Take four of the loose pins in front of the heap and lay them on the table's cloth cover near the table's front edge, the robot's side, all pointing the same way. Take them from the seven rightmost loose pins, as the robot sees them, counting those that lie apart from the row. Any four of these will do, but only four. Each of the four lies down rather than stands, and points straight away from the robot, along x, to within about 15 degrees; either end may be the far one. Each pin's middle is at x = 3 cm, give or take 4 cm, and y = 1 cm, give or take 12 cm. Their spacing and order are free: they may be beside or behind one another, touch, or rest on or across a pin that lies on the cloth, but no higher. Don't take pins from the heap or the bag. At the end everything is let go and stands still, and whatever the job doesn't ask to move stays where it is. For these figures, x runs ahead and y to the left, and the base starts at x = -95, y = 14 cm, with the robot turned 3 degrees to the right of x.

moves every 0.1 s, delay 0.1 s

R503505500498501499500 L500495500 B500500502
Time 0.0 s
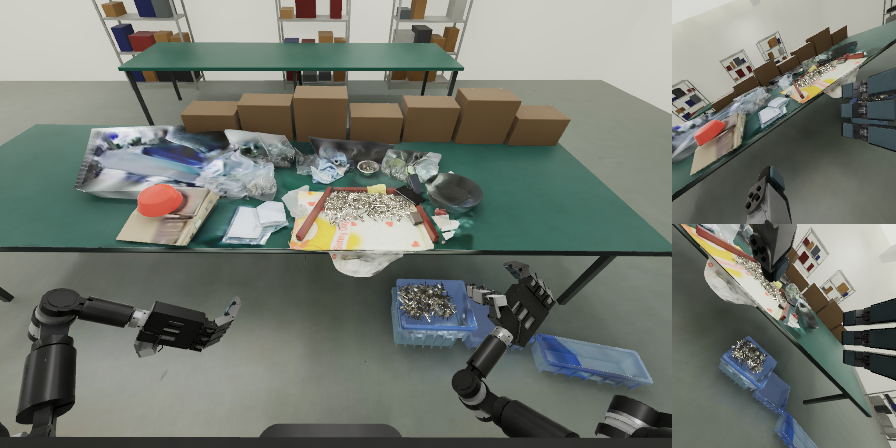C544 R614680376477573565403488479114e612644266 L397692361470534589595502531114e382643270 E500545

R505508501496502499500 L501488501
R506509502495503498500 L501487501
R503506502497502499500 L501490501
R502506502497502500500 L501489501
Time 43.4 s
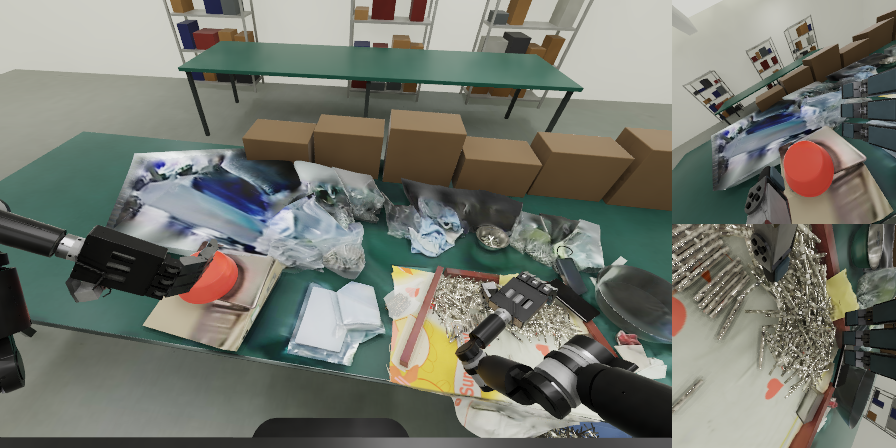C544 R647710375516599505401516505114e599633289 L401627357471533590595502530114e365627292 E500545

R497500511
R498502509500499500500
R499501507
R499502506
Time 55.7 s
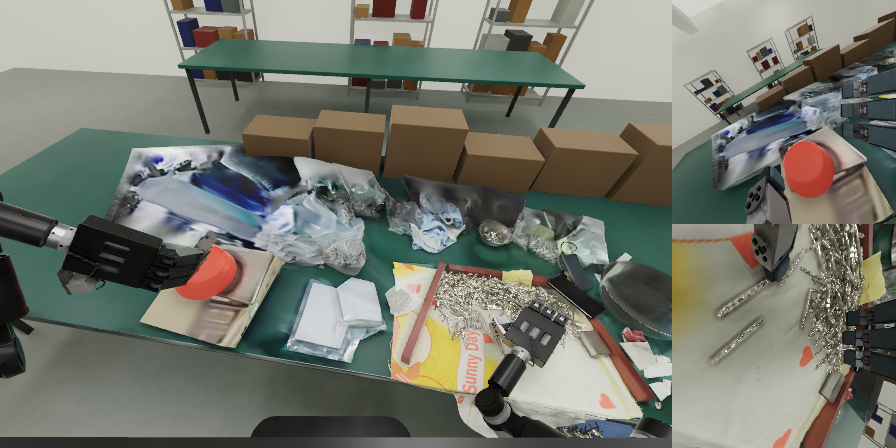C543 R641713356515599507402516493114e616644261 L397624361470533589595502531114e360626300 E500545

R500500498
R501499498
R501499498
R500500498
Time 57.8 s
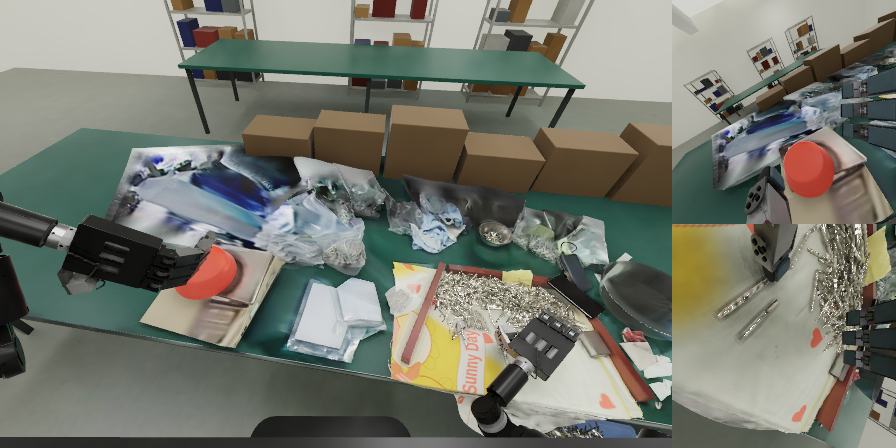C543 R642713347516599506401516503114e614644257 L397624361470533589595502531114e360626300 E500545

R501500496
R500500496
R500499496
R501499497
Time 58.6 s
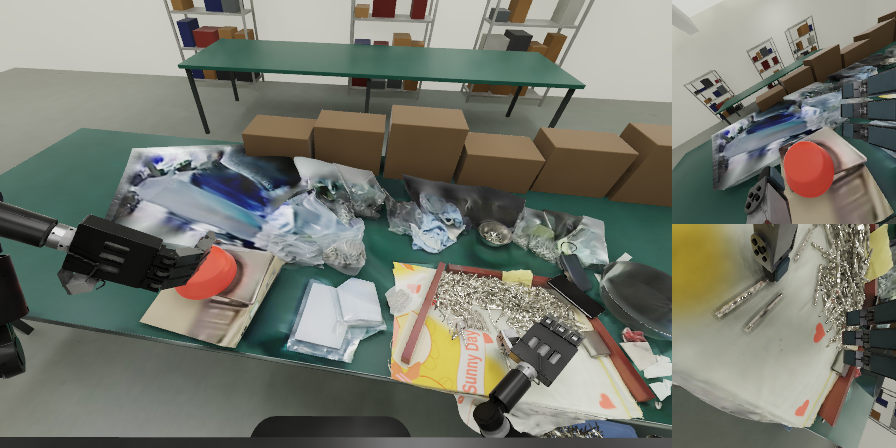C543 R643713344516599506401515503114e615644255 L397624361470533589595502531114e360626300 E500545

R500499498
R500499497
R501500497
R501500498
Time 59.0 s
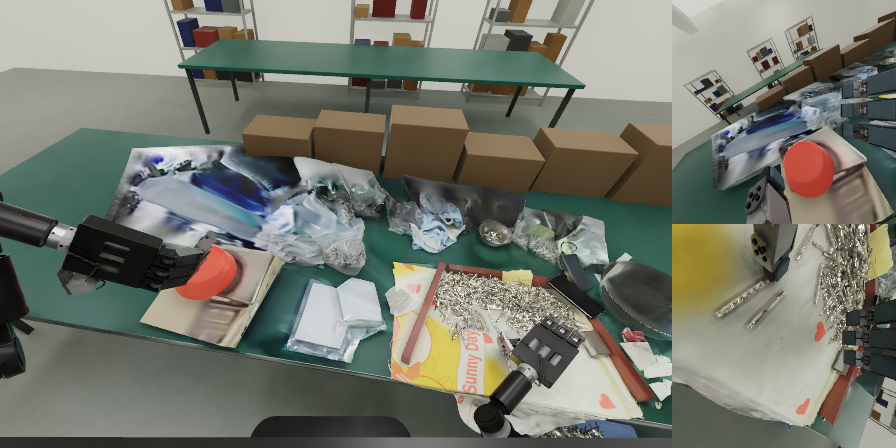C543 R643713343515599506401515503114e615644254 L397624361470533589595502531114e360626300 E500545

R500500498
R500500498
R500499498
hold
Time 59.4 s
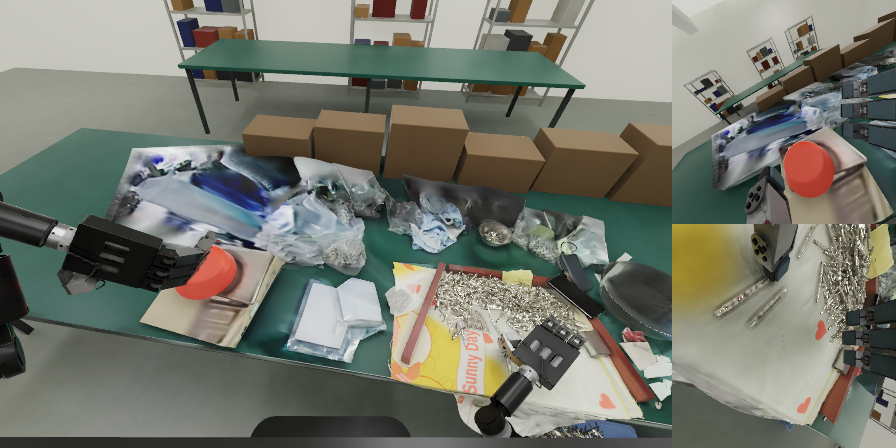C543 R643713343515599506401515503114e615644253 L397624361470533589595502531114e360626300 E500545

hold
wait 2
R500495502
R500491504
R500492508
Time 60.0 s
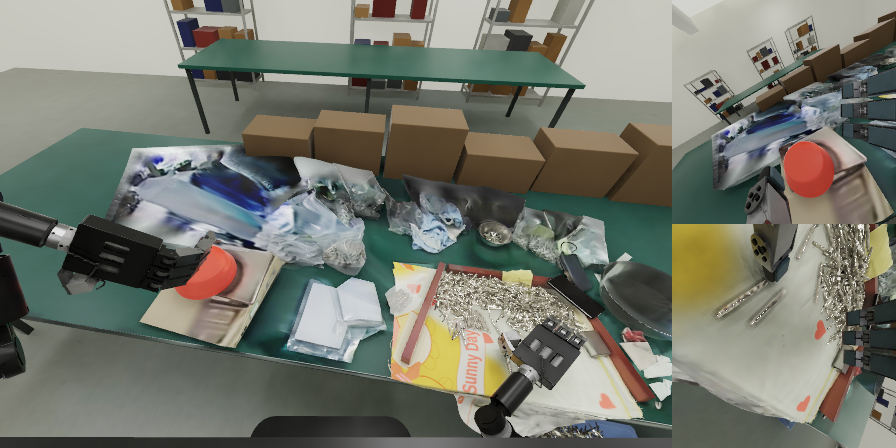C543 R642712343515599506401515503114e616644253 L397624361470533589595502531114e360626300 E500545

R499494511
R498494513500499500500
R498494514
R499494512
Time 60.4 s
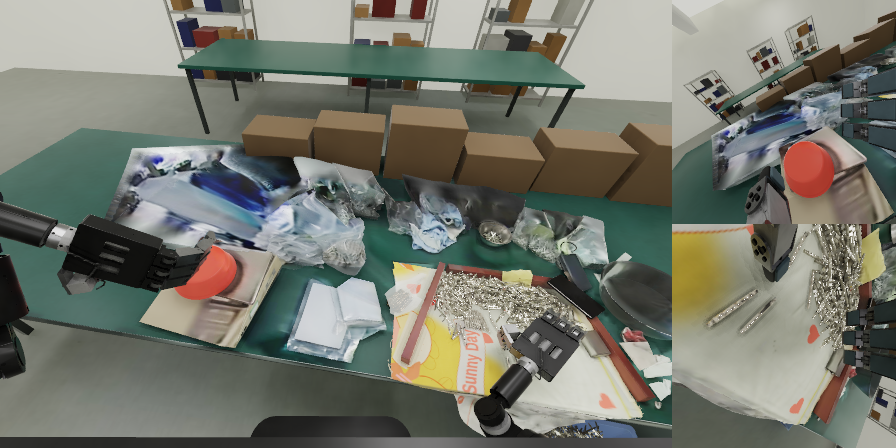C543 R642709347515599505401515503114e616644254 L397624361470533589595502531114e360626300 E500545

R499495512
R499497514500499500500
R498497514
R498497514
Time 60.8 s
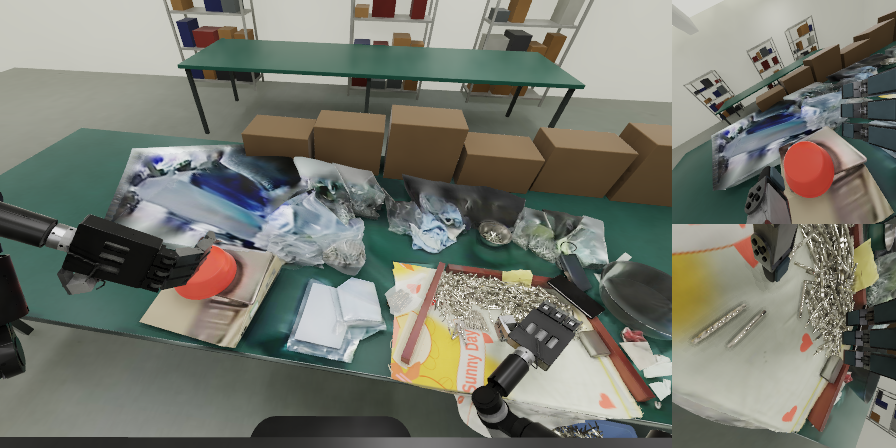C543 R642708352515599506401515502114e616644257 L397624361470533589595502531114e360626300 E500545

R498497514500499500500
R498496514
R499497511
R499498511
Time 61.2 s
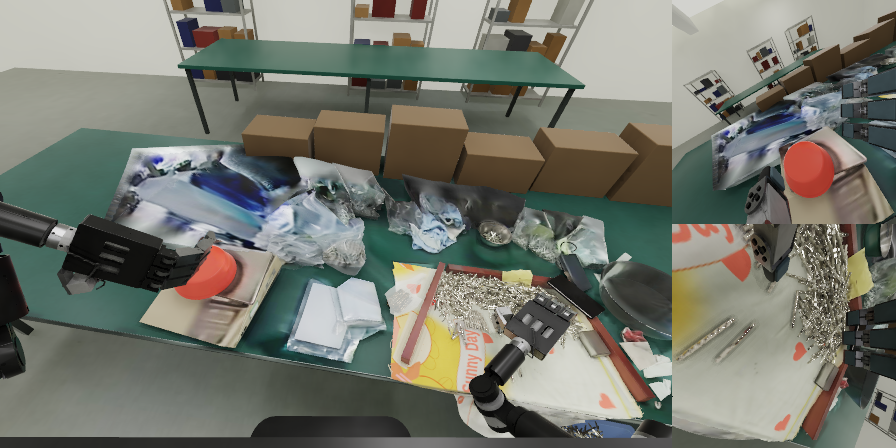C543 R641707358515599506401515501114e615644261 L397624361470533589595502531114e360626300 E500545

R499499513500499500500
R498499514
R498499514
R498499514500499500500
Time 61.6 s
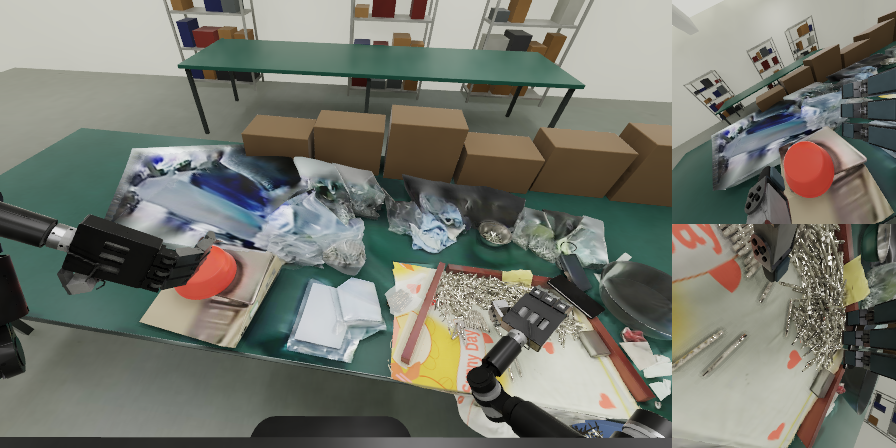C543 R641706363515599506401515500114e614644265 L397624361470533589595502531114e360626300 E500545

R498499514
R499499514
R498500514500499500500
R498501514
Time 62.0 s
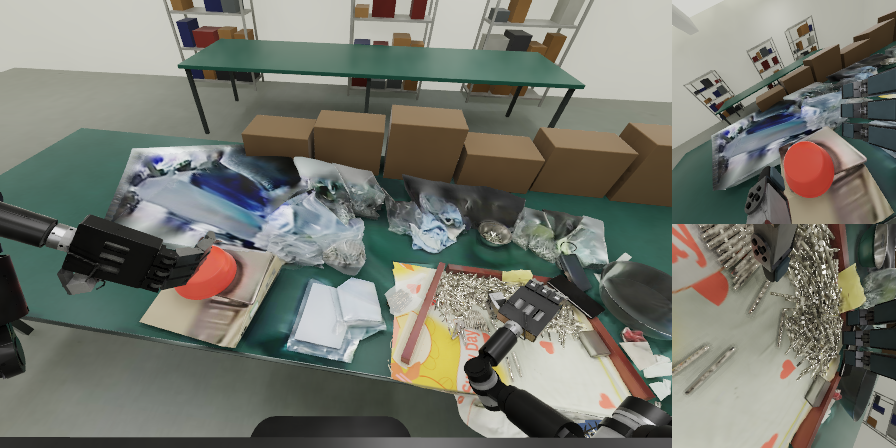C543 R640706369515599506401516499114e612644270 L397624361470533589595502531114e360626300 E500545

R498501514
R498500514500499500500
R498500514
R498501514
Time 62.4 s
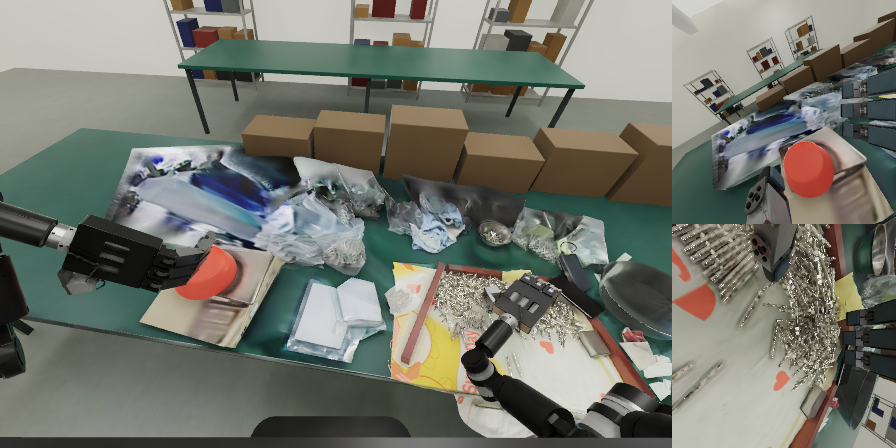C543 R640707375516599506401516498114e610643275 L397624361470533589595502531114e360626300 E500545

R499500510501499500500
R499500510
R499501510
R498500510
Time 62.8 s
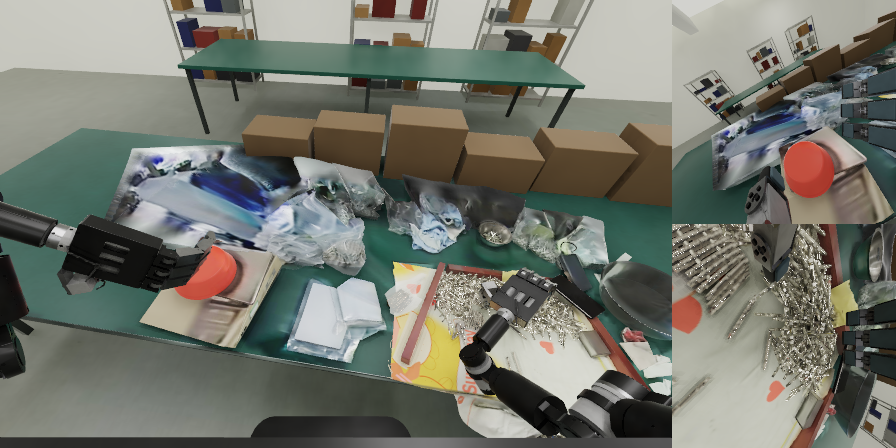C543 R640707380516599507401516497114e607642280 L397624361470533589595502531114e360626300 E500545

R498500510
R499500509500499500500
R499500508
R499501507
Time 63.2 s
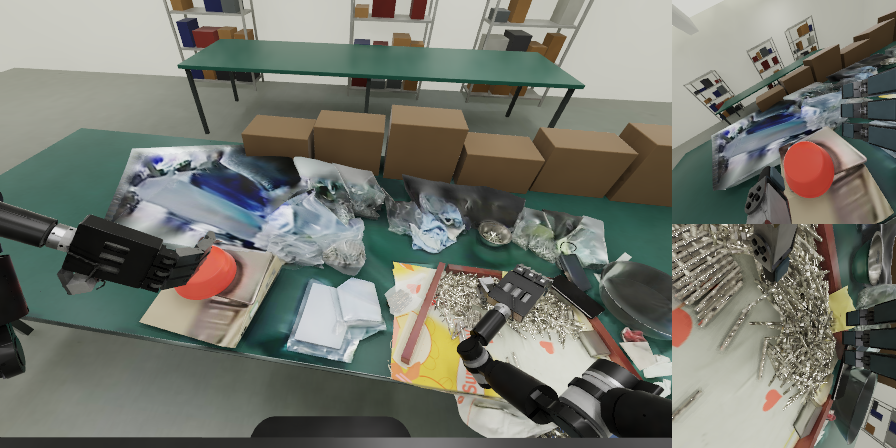C543 R639707384515599507401516497114e605641284 L397624361470533589595502531114e360626300 E500545

R499500505
R499500500
R500502496
R500503495
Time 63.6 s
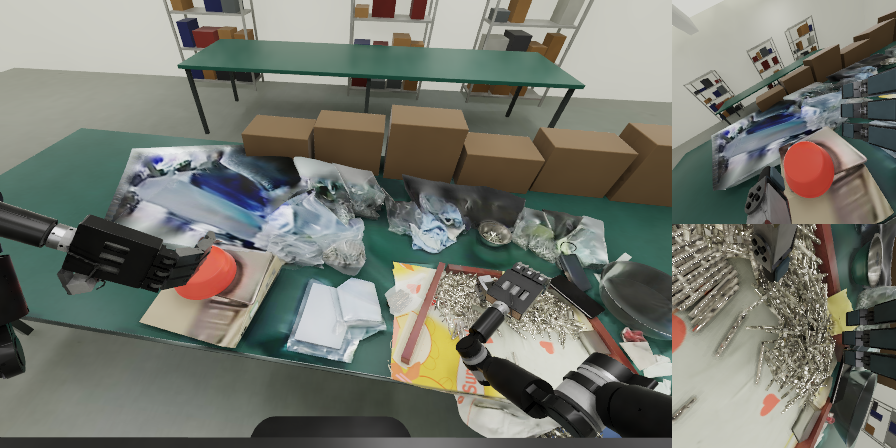C543 R639708385515599507401516497114e604640286 L397624361470533589595502531114e360626300 E500545

R500502496
R500502497
R500502497
R500501497
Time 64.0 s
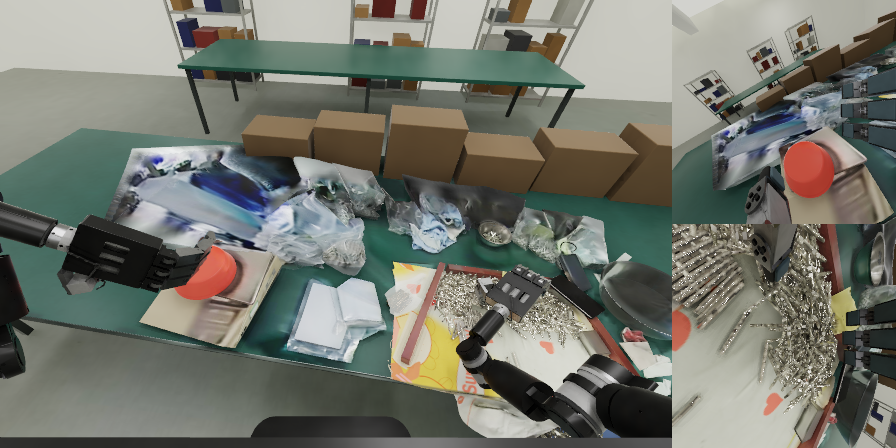C543 R638709384515599507401515497114e604641286 L397624361470533589595502531114e360626300 E500545

R500501498
R500501498
R500500498
R500500498
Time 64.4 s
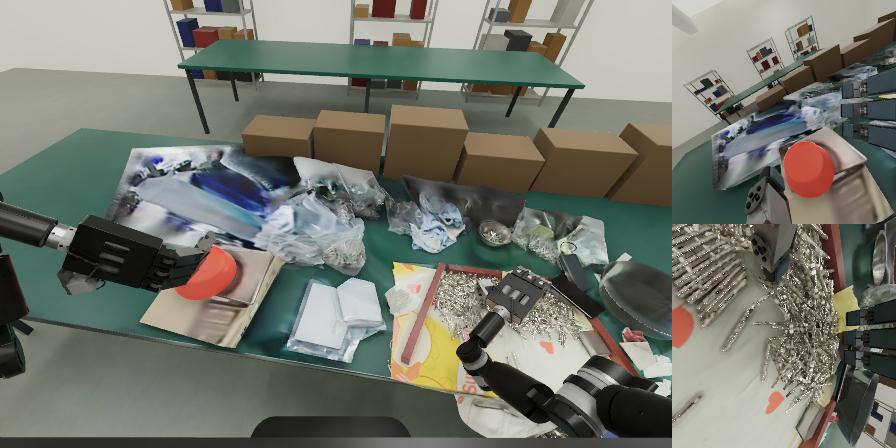C543 R638709383515599507401515496114e604641285 L397624361470533589595502531114e360626300 E500545

R500501498
R500501498
R500500498
R500500497
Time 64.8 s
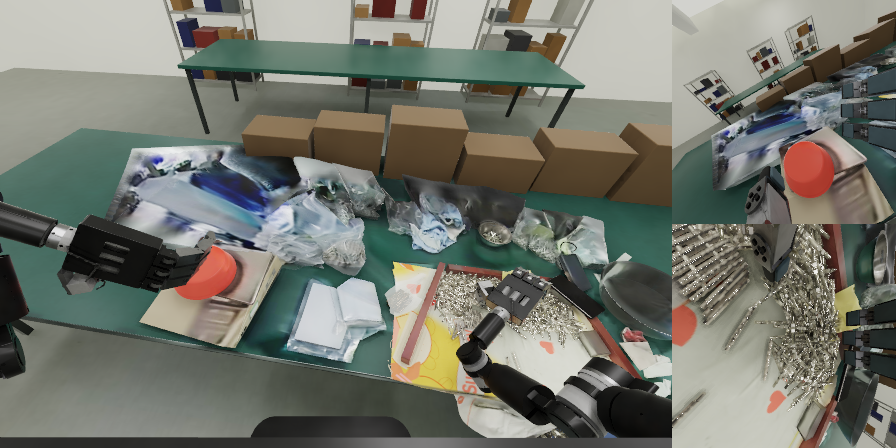C543 R638710382515599507401516496114e604641284 L397624361470533589595502531114e360626300 E500545

R500501497
R500501498
R500500498
R500500498
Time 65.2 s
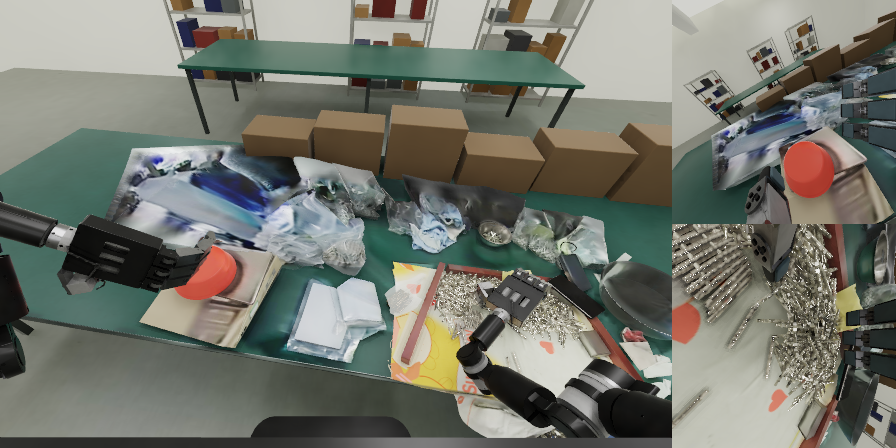C543 R638710381515599507401516496114e604641284 L397624361470533589595502531114e360626300 E500545

hold
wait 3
R499502498500502500500
R497503497499504500500
R496503497499504500500
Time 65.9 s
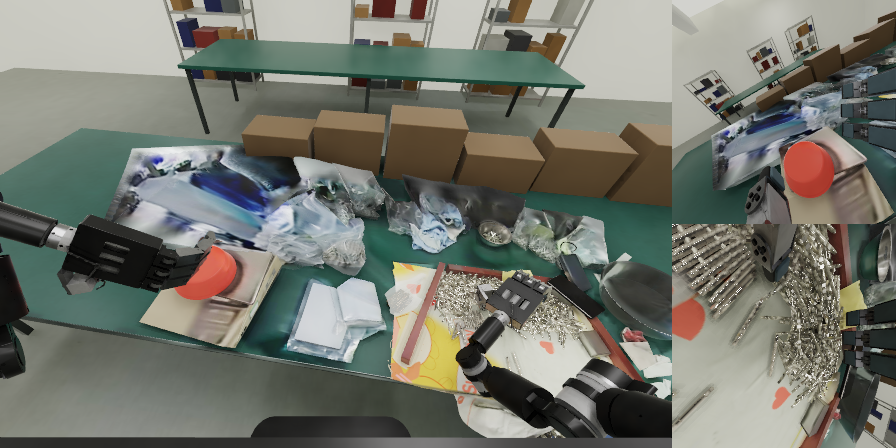C543 R638711379516599506401516498114e603641284 L397624361470533589595502531114e360626300 E500545

R496503498
R497503498
R498503499
R499502498
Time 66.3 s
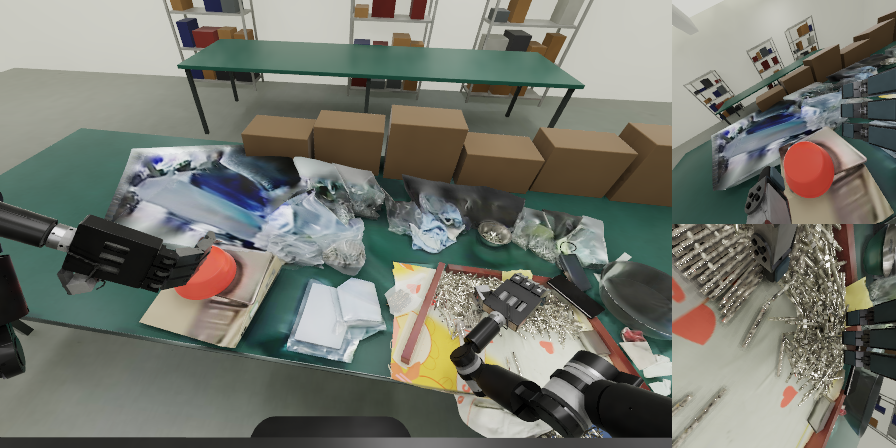C543 R637712378516599506401516501114e598640287 L397624361470533589595502531114e360626300 E500545

R500501497
R500500497
R500500496
R501500497
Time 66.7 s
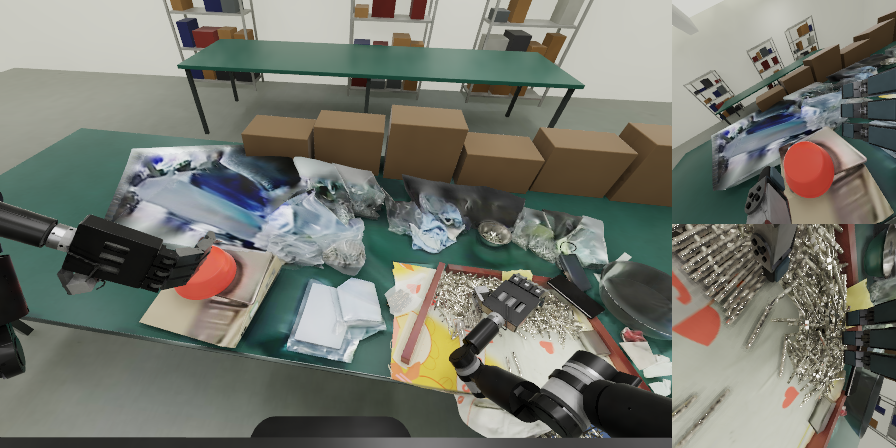C543 R636713378516599506401516500114e598640287 L397624361470533589595502531114e360626300 E500545

R501501497
R501500497
R500500497
R500501498
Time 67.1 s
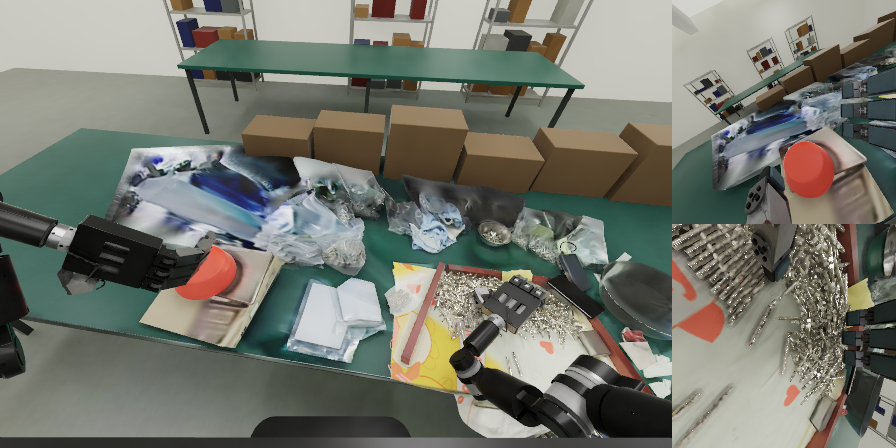C543 R636713377516599506401516500114e599640285 L397624361470533589595502531114e360626300 E500545

R500500498
R500500497
R501500497
R501500498
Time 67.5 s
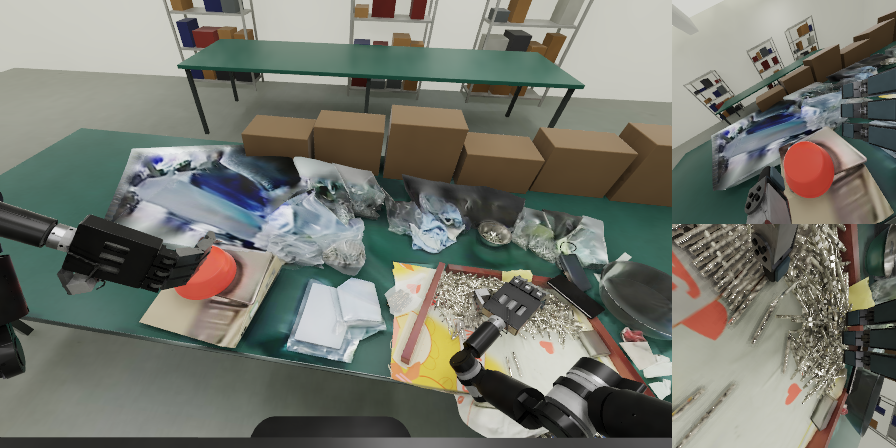C543 R636713376516599506401516500114e599641284 L397624361470533589595502531114e360626300 E500545

R501500497
R500500497
hold
hold
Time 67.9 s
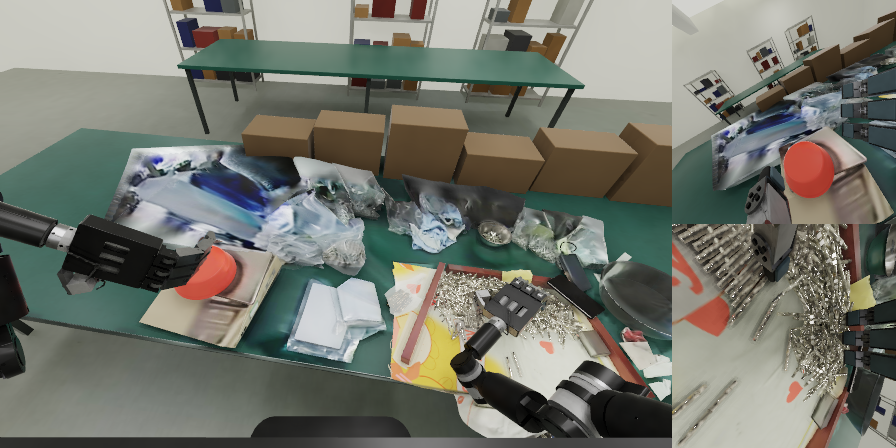C543 R636713375516599506401516500114e601641282 L397624361470533589595502531114e360626300 E500545

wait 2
R500500502500495500500
R499500505500489500500
R499501505500488500500
R499501505501488500500
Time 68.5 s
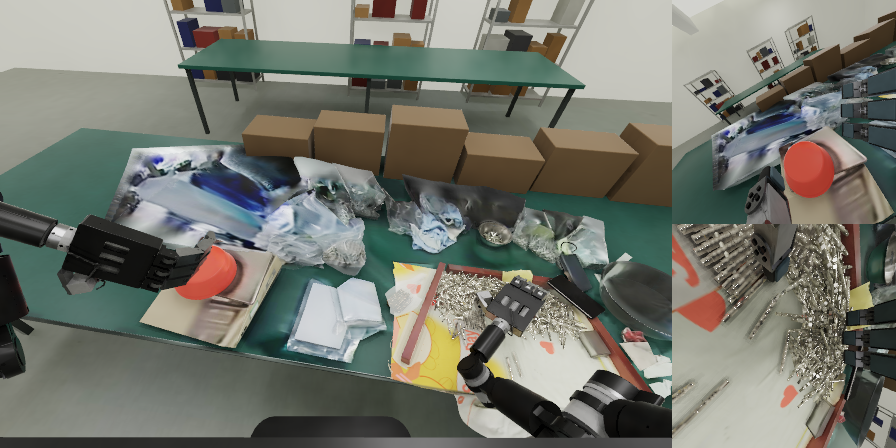C543 R636713376515599507402515491114e606643278 L397624361470533589595502531114e360626300 E500545

R501500500500493500500
R502500495
R502500495
R501500496
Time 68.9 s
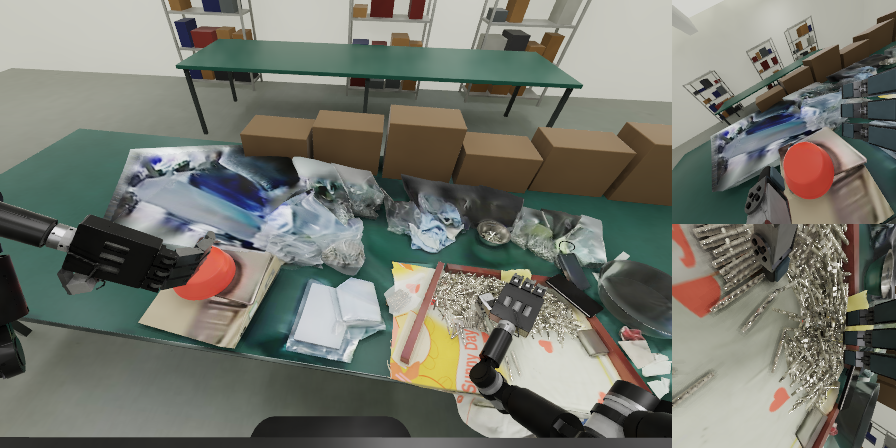C543 R636713376514599509403516482114e612644274 L397624361470533589595502531114e360626300 E500545

R501500497
R501500497
R501500497
R501500497
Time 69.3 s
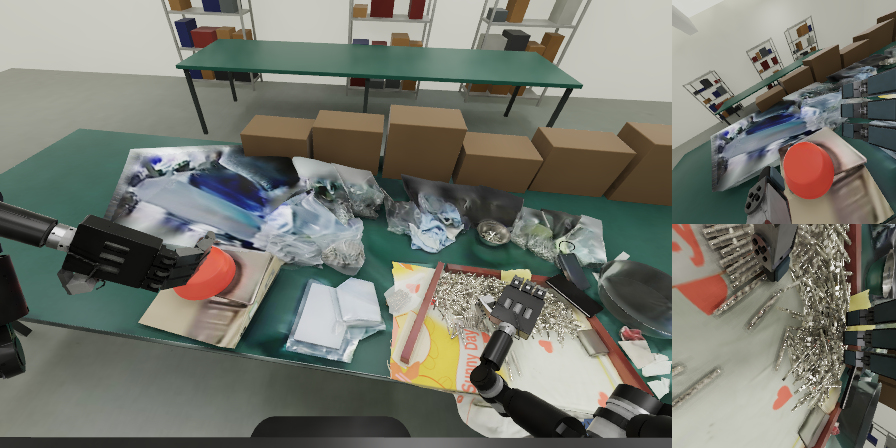C543 R636713375514599509403515482114e613644273 L397624361470533589595502531114e360626300 E500545

R501500497
R501500497
R501500497
R501500498
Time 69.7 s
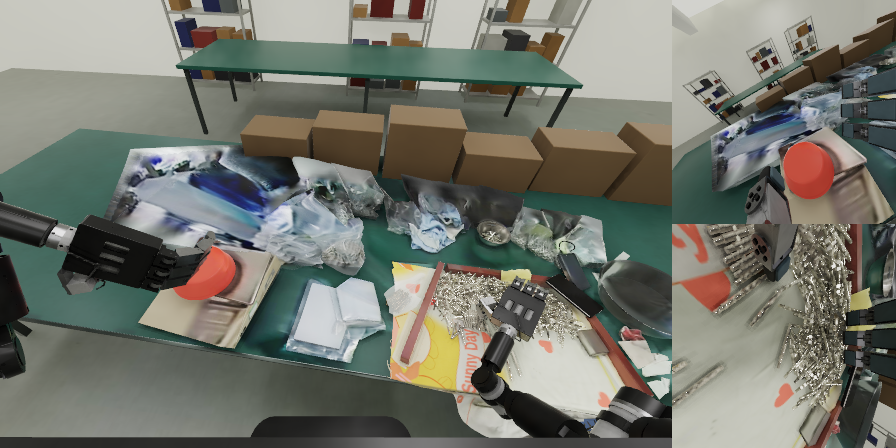C543 R636713374514599509403515482114e614644272 L397624361470533589595502531114e360626300 E500545

R501500498
R501499498
R501499497
R501500497
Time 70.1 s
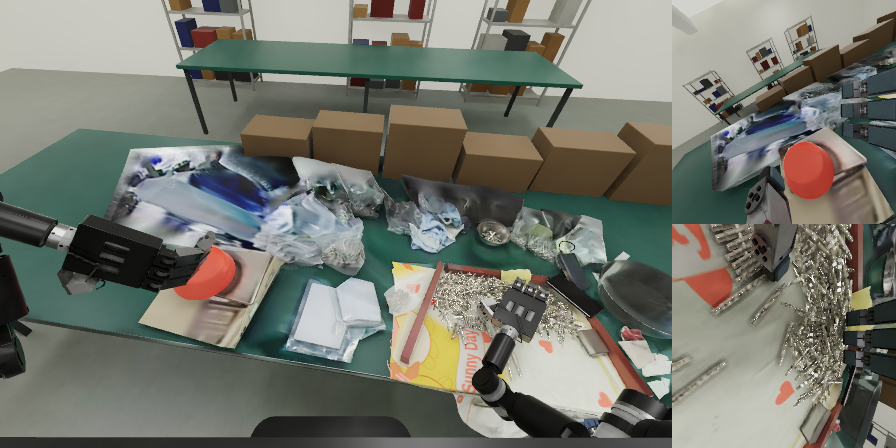C543 R636713373514599509403515482114e614644271 L397624361470533589595502531114e360626300 E500545

R501500498
R500500498
hold
hold
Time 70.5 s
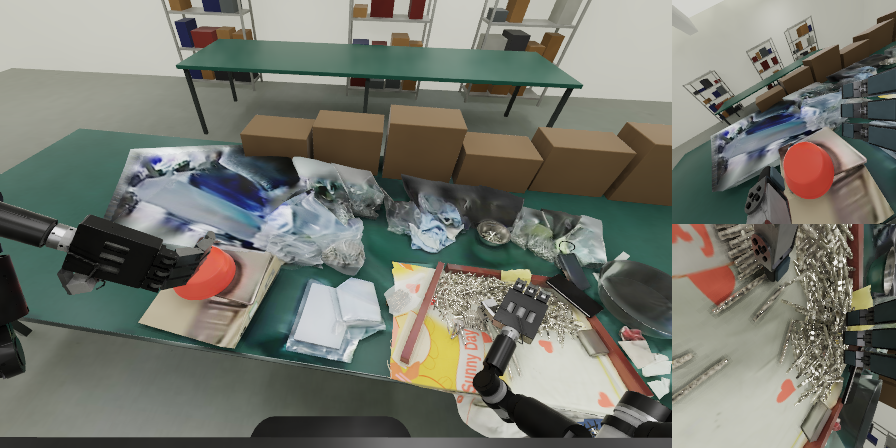C543 R637713372514599509403515482114e614644270 L397624361470533589595502531114e360626300 E500545

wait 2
R500499498500506500500
R500499496500511499500
R498500496500513500500
R496499497501513500500
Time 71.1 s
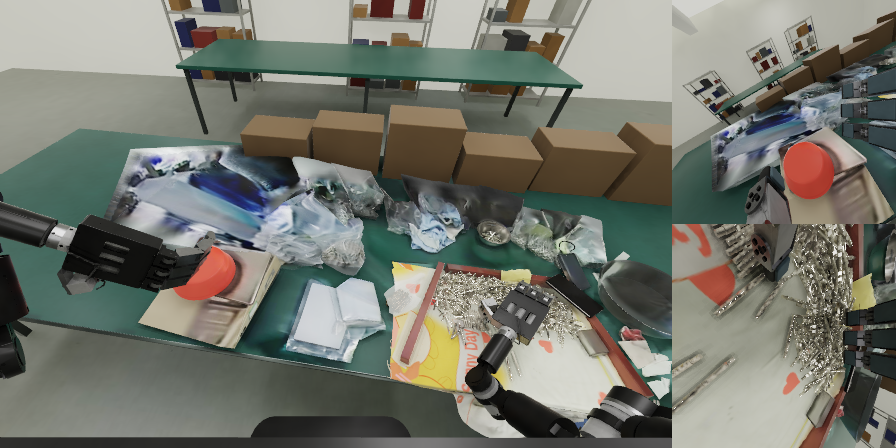C543 R638713370516598507402517493114e609644273 L397624361470533589595502531114e360626300 E500545

R497499494501507500500
R498499492
R500500490
R501500491
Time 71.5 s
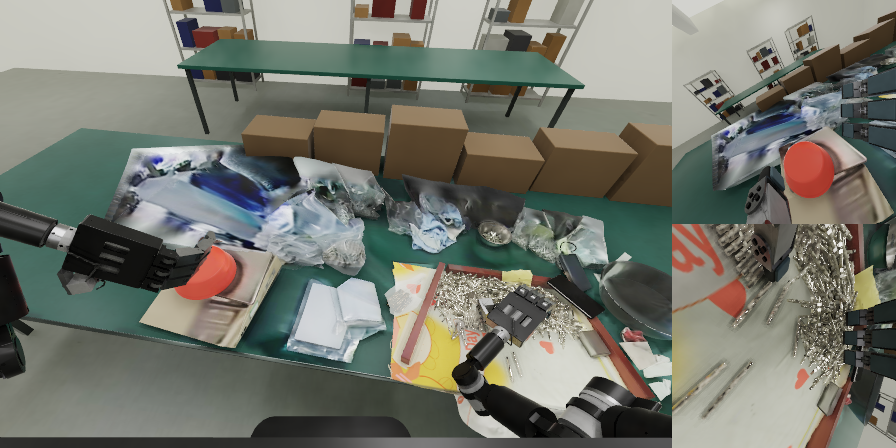C543 R636713368516598507401516501114e603643276 L397624361470533589595502531114e360626300 E500545

R501500492
R501500494
R501500494
R501500494
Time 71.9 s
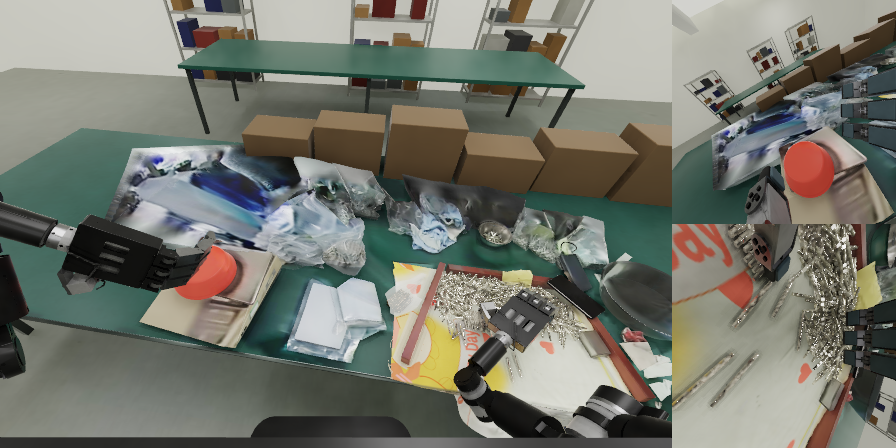C543 R636713365516598507401516501114e604644273 L397624361470533589595502531114e360626300 E500545

R501500495
R500500496
R500500496
R500499496
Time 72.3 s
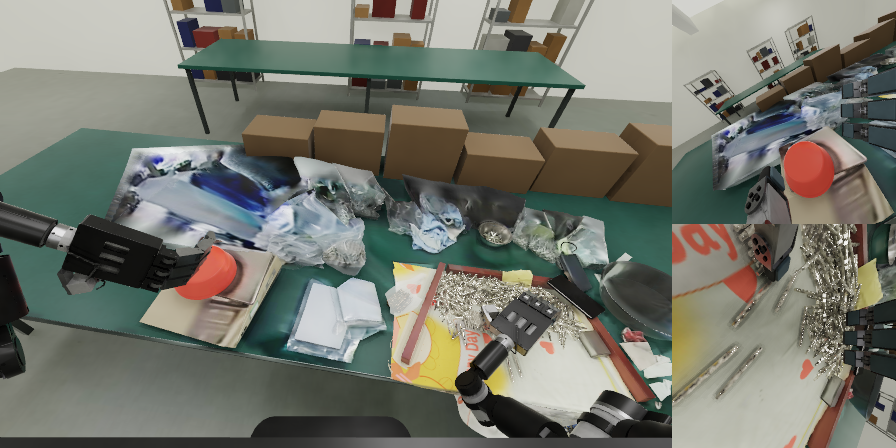C543 R637713363516598507401516501114e605644271 L397624361470533589595502531114e360626300 E500545

R500500496
R501500497
R501500497
R500499498
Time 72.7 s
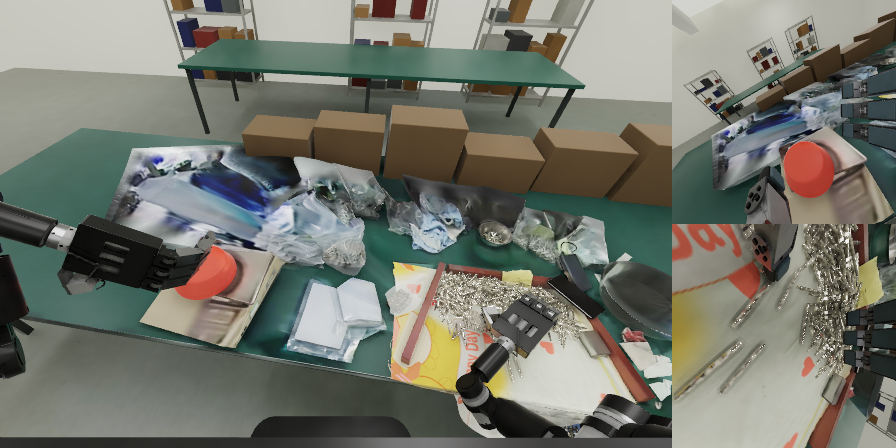C543 R637713361516598507401516501114e606644270 L397624361470533589595502531114e360626300 E500545

R500499498
R500500497
R500500497
R501500498
